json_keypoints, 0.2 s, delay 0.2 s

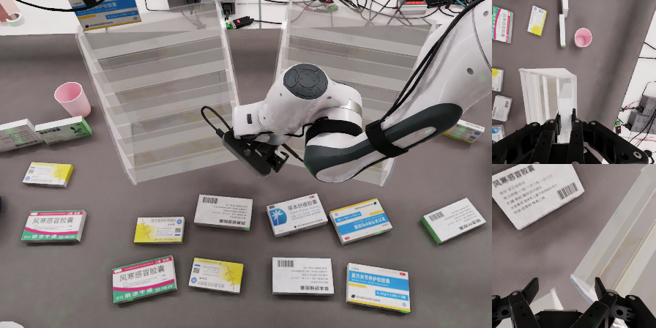R 451 15 55, 20 28 -94, 59 74 34, 88. L 607 322 395, 13 -4 -99, 96 24 12, 19. Camera -23 2 799, 52 3 -86, 0 -100 -4
{"right": {"points": [426.7, -17.8, 167.6, 418.8, -24.4, 36.4, 482.3, 55.2, 73.1]}, "left": {"points": [591.0, 326.9, 513.6, 625.7, 326.3, 397.2, 588.4, 317.1, 392.5]}}

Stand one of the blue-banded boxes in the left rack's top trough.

{"right": {"points": [426.5, -14.5, 155.4, 419.2, -22.3, 24.2, 482.3, 58.0, 60.7]}, "left": {"points": [601.1, 329.7, 478.6, 628.3, 323.0, 360.4, 591.5, 313.6, 358.6]}}
